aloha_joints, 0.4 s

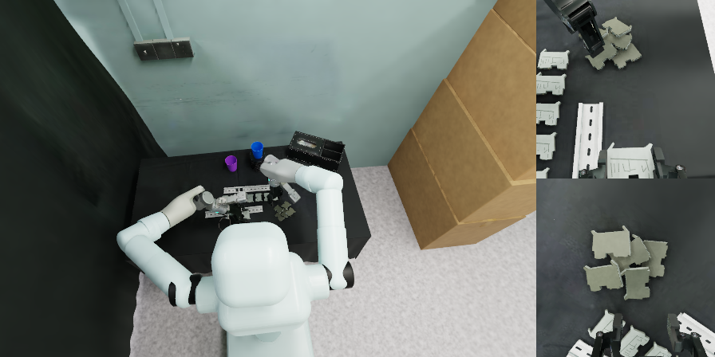R joints 103 7 -138 -59 -58 -68 -12, 457 -94 79, -18 0 -98, -60 79 11, 46. L joints -74 46 101 -90 -46 15 -39, 399 58 67, 1 -66 -75, -100 -4 3, 47. Camera -177 -25 1336, 52 -3 -85, -10 -100 -2
[-1.292, 0.807, 1.758, -1.567, -0.810, 0.259, -0.686, 0.66, 1.793, 0.117, -2.403, -1.025, -1.021, -1.186, -0.207, 0.66]

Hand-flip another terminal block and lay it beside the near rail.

[-1.324, 0.757, 1.770, -1.589, -0.752, 0.375, -0.671, 0.51, 1.793, 0.051, -2.434, -1.037, -0.987, -1.181, -0.107, 0.66]
